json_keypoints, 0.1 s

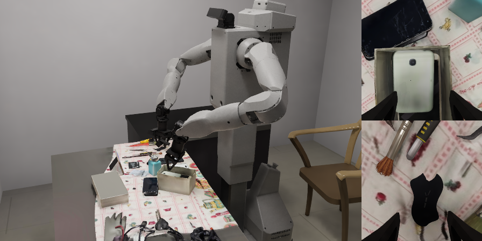R 391 -212 35, 8 5 -100, 47 -88 -1, 55. L 474 222 114, 19 -19 -96, -70 -72 1, 59. Camera 974 1695 913, -33 -88 -34, -94 35 0
{"right": {"points": [382.2, -218.5, 154.9, 373.8, -178.8, 35.9, 409.1, -245.2, 35.0]}, "left": {"points": [450.7, 244.8, 229.3, 446.0, 193.3, 114.0, 501.1, 250.3, 113.6]}}

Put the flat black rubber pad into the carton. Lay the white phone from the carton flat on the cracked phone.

{"right": {"points": [386.2, -217.5, 158.9, 380.3, -177.7, 39.9, 414.9, -243.6, 39.4]}, "left": {"points": [457.8, 256.2, 231.5, 453.5, 206.1, 115.6, 507.9, 263.5, 115.7]}}
